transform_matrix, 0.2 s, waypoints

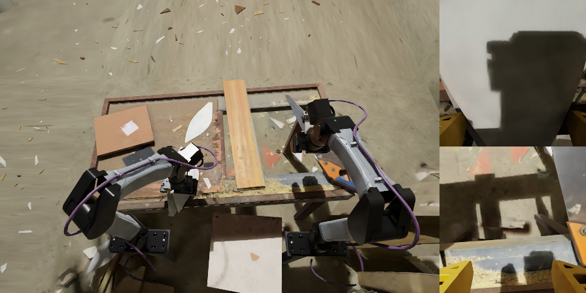R 302 -274 146, 29 -1 -96, 0 -100 1, 54. L 173 175 41, -2 6 -100, -6 -100 -6, 72. Camera -133 11 922, 49 2 -87, 2 -100 -1
right matrix: 0.956 0.001 0.294 0.302 0.003 -1.000 -0.007 -0.274 0.294 0.008 -0.956 0.146; gripper: 0.054
left matrix: 0.998 -0.064 -0.018 0.173 -0.063 -0.996 0.060 0.175 -0.021 -0.059 -0.998 0.041; gripper: 0.072

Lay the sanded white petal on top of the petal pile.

right matrix: 0.956 -0.001 0.294 0.302 0.002 -1.000 -0.008 -0.274 0.294 0.008 -0.956 0.147
left matrix: 0.999 -0.033 0.025 0.178 -0.034 -0.998 0.051 0.177 0.023 -0.052 -0.998 0.031; gripper: 0.066
